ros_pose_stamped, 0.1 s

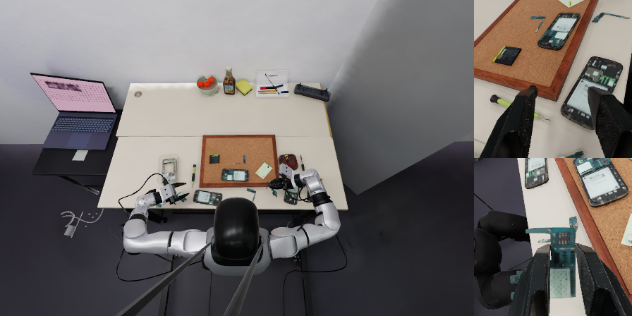R 252 -147 118, 0 84 -55, 92 -22 -33, 20. L 229 233 120, 44 -80 -41, -90 -40 -20, 41. Camera -46 -2 1002, 44 1 -90, 1 -100 -1
right_pose: {position: {x: 0.2523, y: -0.1469, z: 0.1176}, orientation: {x: -0.735, y: -0.484, z: -0.261, w: 0.398}}
right_gripper: {position: 0.0200}
left_pose: {position: {x: 0.2293, y: 0.2333, z: 0.1195}, orientation: {x: 0.672, y: -0.503, z: 0.496, w: 0.221}}
left_gripper: {position: 0.0414}

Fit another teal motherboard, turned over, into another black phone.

right_pose: {position: {x: 0.2510, y: -0.1776, z: 0.0956}, orientation: {x: -0.752, y: -0.511, z: -0.250, w: 0.332}}
right_gripper: {position: 0.0158}
left_pose: {position: {x: 0.2244, y: 0.2639, z: 0.0949}, orientation: {x: 0.730, y: -0.483, z: 0.439, w: 0.204}}
left_gripper: {position: 0.0410}
